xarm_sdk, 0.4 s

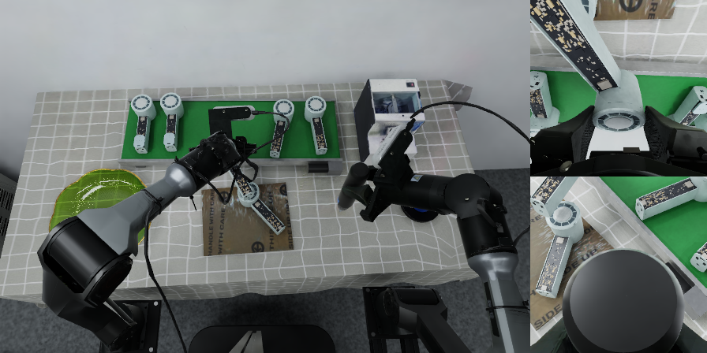R 227 -189 234, 43 54 -72, 78 -63 -1, 37. L 363 71 132, 49 3 -87, -3 100 1, 52. Camera -9 7 857, 38 -3 -92, -5 -100 1
right.set_servo_cartesian([226.6, -188.9, 234.5, -178.9, -43.6, 50.4])
right.set_gripper_position(312)
left.set_servo_cartesian([363.5, 71.0, 131.6, 179.1, 29.3, -178.8])
left.set_gripper_position(441)

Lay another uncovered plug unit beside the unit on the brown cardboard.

right.set_servo_cartesian([230.5, -188.8, 242.3, -179.8, -45.1, 50.0])
right.set_gripper_position(0)
left.set_servo_cartesian([281.4, 107.4, 96.9, 180.4, 30.6, -163.3])
left.set_gripper_position(326)
